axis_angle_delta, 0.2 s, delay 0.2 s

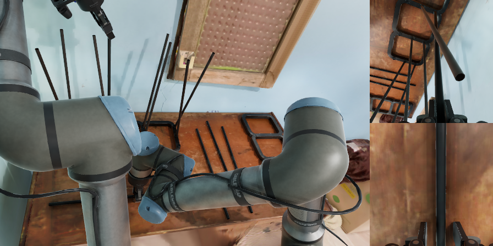R 395 92 13, 0 0 -100, -100 -2 0, 34. L 731 186 468, 17 -43 -89, 94 35 0, 12. Camera -110 198 920, 67 -28 -69, -20 -96 20

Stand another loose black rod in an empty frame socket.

right position: 0.0 0.0 0.0; gripper: 3.4
left position: 0.0 -0.1 -0.4; gripper: 0.0
